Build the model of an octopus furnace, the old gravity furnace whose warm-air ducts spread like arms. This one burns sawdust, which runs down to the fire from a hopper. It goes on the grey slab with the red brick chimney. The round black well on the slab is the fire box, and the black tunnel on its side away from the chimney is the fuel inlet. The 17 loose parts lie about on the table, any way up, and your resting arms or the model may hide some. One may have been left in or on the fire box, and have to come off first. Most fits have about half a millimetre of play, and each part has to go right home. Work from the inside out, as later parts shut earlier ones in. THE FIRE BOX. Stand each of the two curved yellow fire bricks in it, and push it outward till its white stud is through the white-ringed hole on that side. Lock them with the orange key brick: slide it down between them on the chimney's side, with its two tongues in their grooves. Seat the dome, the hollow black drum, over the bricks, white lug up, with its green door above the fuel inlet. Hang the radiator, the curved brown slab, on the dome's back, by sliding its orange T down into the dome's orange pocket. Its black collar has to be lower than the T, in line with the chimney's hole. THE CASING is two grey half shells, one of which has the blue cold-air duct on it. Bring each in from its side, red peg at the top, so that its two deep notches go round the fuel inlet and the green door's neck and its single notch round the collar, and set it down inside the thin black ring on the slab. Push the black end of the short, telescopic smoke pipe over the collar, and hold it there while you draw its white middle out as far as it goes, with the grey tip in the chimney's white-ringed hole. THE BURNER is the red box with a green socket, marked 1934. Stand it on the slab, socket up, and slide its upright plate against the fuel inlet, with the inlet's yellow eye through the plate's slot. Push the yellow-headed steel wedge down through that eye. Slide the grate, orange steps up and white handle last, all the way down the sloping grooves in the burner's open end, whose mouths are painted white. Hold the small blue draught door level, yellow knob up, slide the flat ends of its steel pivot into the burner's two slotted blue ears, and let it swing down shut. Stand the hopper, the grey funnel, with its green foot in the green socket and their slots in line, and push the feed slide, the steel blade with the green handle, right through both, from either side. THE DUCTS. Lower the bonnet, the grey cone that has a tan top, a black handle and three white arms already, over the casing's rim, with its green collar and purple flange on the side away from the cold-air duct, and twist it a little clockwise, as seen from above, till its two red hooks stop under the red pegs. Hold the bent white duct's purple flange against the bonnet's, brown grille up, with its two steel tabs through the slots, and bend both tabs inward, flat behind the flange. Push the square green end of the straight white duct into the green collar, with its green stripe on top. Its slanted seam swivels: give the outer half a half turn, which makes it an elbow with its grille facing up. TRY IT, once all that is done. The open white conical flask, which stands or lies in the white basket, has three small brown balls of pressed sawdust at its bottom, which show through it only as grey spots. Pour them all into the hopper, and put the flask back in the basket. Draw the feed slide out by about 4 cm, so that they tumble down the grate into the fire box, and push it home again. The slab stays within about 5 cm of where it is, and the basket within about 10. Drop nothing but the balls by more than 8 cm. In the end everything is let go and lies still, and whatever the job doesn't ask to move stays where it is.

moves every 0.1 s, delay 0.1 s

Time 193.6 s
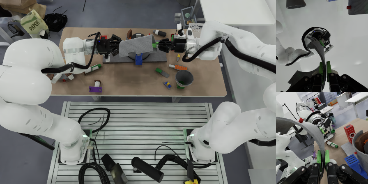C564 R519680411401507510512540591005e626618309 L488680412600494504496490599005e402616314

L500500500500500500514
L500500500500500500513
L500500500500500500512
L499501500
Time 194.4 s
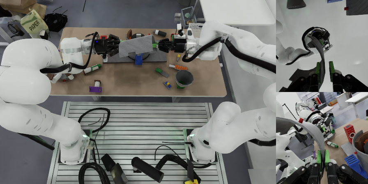C564 R519680412401508510512540591005e627618308 L483681412600494504495490599018e401616313

R509462504496503488496 L471499503509498511500
R503465508494503486496 L473499505512497516500
R496476528493504481496 L475498507515498519500
R496483545493506480496 L475499508516499520500
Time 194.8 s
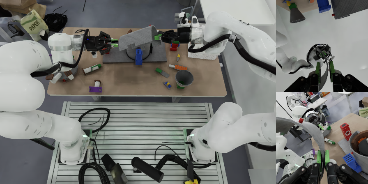C564 R522666415404525513523542588005e630619303 L471680414599511508495475597018e398615305

R497495561493507479496 L475500509516500522500
R495499562493506480496 L476499509516500523500
R496502563493506481496 L477498509515502523500
R498501564493506482496 L476500509515503523500
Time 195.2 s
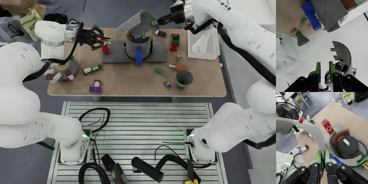C564 R519664438417553519544539581005e610617313 L461680417591540514507453588018e397615296

R498501560493506483496 L476500510514505523500
R498502557494506483496 L476499509513506523500
R498510552494507481496 L476498509512507524500
R499518549494508480496 L475498510512507524500
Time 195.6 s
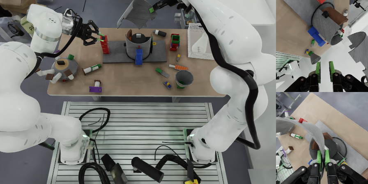C564 R518665462435573521560532573005e589623331 L450679421574565518532443576018e398615292

R500538536494510479496 L475499509510508524500
R501551525494510478496 L475499509509509524500
R501554510495509481496 L475498510508510524500
R501549504497508484496 L475498510507511524500
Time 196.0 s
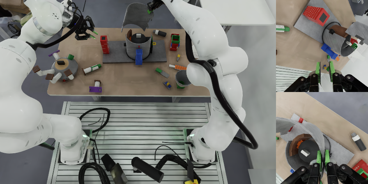C564 R517682475463590522576516562005e574635346 L440678425550584522560449561018e400615291

R504543499498506488496 L480500508504509520500
R504540499498505489496 L486500506502506515500
R502536498498504492496 L493501503501503507500
R502533497499504494496 L498501502
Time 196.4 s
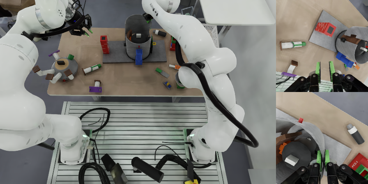C564 R517700475481596521583504556005e568640347 L432677427530593523578463551018e401615293

R502523496500502497496 L500501500
R503516496
R503507497
R503503498
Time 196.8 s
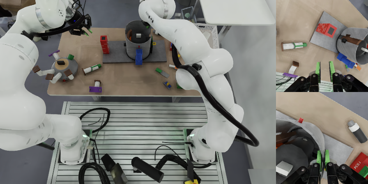C564 R517708474486597522584500554005e566641346 L432677427529593523578463551018e401615294

hold
R501502500
R501502500
hold
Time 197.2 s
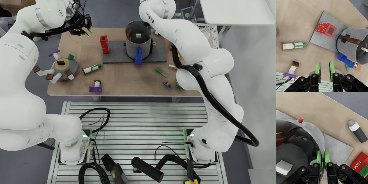C564 R518708473486597522584500554005e566640346 L432677427529593523578463551018e402615294

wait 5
R500500499
R501500497500501500496
R501500497
R500500497
R500500495
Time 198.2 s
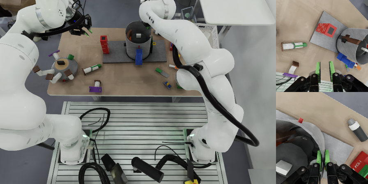C564 R518709473486597522585500553005e566640345 L432677427529593523578463551018e402615294

R501500493
R501499491
R501499491
R501500492
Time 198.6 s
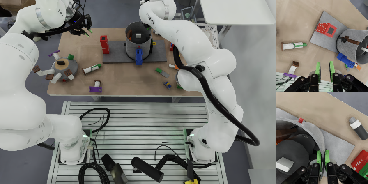C564 R518709470486597522585500553005e567638343 L432677427529593523578463551018e402615294

R501501492
R501500492
R501500492
R501499495
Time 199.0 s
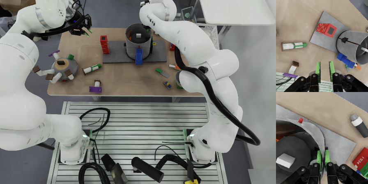C564 R518709468486597522585500553005e567636341 L432677427529593523578463551018e402615294

R501500497
hold
hold
R501503499
R501506499
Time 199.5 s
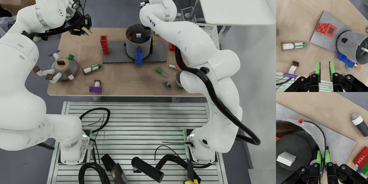C564 R518709467486597522585500553005e568635340 L432677427529593523578463551018e402615294

R500508499
R499507499
R500505500
R500500500
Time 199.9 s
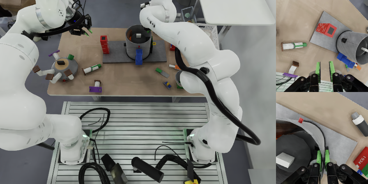C564 R518711466486597522585500553005e568635340 L432677427529593523578463551018e402615294

hold
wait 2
R500500500500500500524
R500500500500500500524
R500500500500500500521
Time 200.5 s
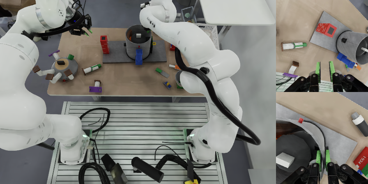C564 R518711467486597522585500553012e568635340 L432677427529593523578463551018e402615294

R500500500500500500512
R501491497
R503481495
R506469493
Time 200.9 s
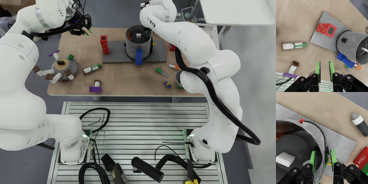C564 R518708466486596522585500553029e568635339 L432677427529593523578463551018e402615294

R508466493
R519476506499494499533
R531487519499488499533
R538513531499485499529
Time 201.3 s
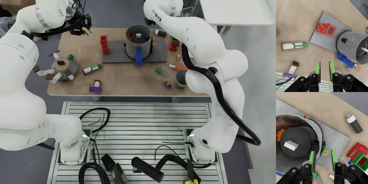C564 R524697466485597521581500558037e572632339 L432677427529593523578463551018e402615294

R532531531499483500520
R525544528500482500511
R526544529500483501500
R529542528500483501500
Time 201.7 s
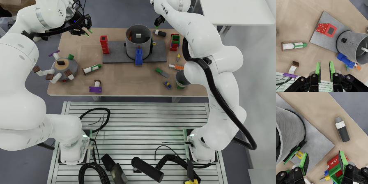C564 R538710479482597516564500577062e575640351 L432677427529593523578463551018e402615294

R528542528500483501500
R527542529501483501500
R527541529501484501500
R514535521500490501500
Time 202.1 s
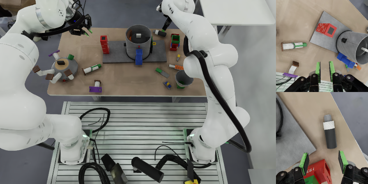C564 R551728491478597511543499590062e579651364 L432677427529593523578463551018e402615294

R500530511500496501500
R492513503
R496503501
R502498500
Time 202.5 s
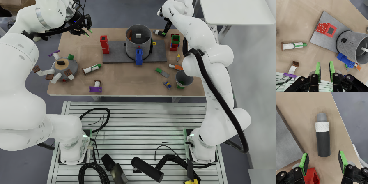C564 R552738495476597510537499593062e581659370 L432677427529593523578463551018e402615294

hold
hold
hold
hold
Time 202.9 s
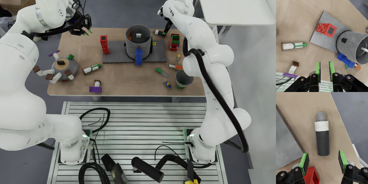C564 R553738495476597510537499593062e581659370 L432677427529593523578463551018e402615294

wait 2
R498508501
R496517502
R494522504
R494521504
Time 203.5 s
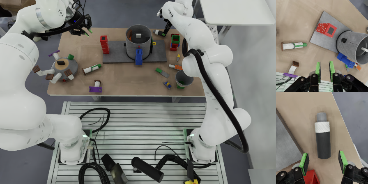C564 R552742495476597510537500593062e580660370 L432677427529593523578463551018e402615294

R496513503
R497511502
R498506502
R499504502
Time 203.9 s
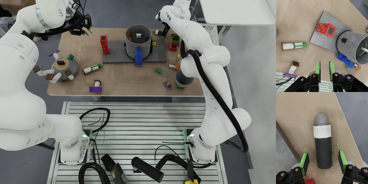C564 R550748496476597510537500593062e579663371 L432677427529593523578463551018e402615294

R500501502500500499460
R500501502500500499460
R499501501500500499460
R500501500500500500460
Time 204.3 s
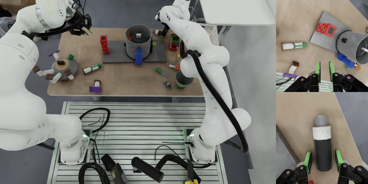C564 R550748496477597510537499593043e579664372 L432677427529593523578463551018e402615294

R501500500500500500462
R501500500500500500467
R500500500500500500467
R500500500500500500467
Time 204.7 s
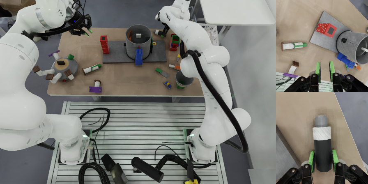C564 R550749496477597510537499593034e579664372 L432677427529593523578463551018e402615294

hold
R500494500 L515494496499497499535
R500488500 L531487491498494498535
R498478497498502502490 L551486485497491498533
R496473494496503503490 L557491482497489498523
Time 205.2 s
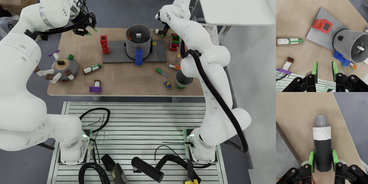C564 R550745496476597510538499593034e580663371 L441674426529593522574463556034e403615293

R494465488493505506490 L560495482497489497514
R491460484490507508490 L560494483497489497505
R488451478487509511490 L559493483497489497500
R487446476486510512490 L561493483497488497500
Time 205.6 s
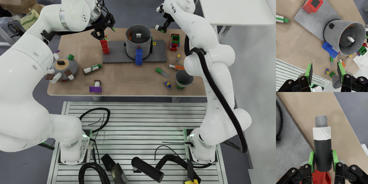C564 R546728489467594500547517587034e584658370 L470671417530593522561463570053e406616292

R486443474485510513490 L560495485497488497500
R485443473484509512490 L559496485496489498500
R483447469483507511490 L543505493498493499500
R480451466482507511490 L526514501499496499500
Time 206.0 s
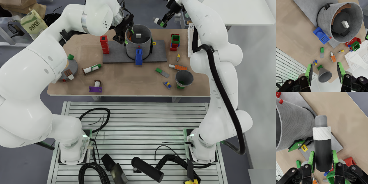C564 R542707479452587486553541574034e589655370 L491670412530593522550465579053e409616295

R476459458482506510490 L507512504
R474466452482505510490 L502503501
R471475446483504508490 L500497498
R471481445483503508490
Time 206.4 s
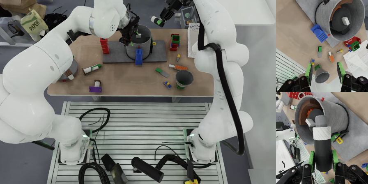C564 R532691460440574469552565556034e592648366 L496673413530593522547465581053e410616298

R472484444483502506490
R472484445483501506490
R471485444484500505490
R471488444484500504490
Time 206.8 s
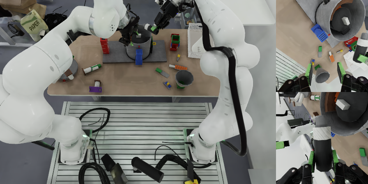C564 R521684437434559453547580536034e592636354 L495673413530593522547465581053e410616297

R472493444484499503490
R472495444484498503490
R477497456488498502490
R483498468491499501490
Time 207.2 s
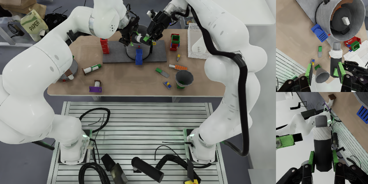C564 R510681413435545439544588518034e591629345 L495673413530593523547465581053e410616297

R493497487496500501490
R498498496
R500499502
R500499502
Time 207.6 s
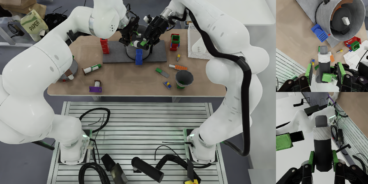C564 R507681407435542436544589514034e591627343 L495673412530593523547465581053e410616297

hold
hold
hold
hold
hold
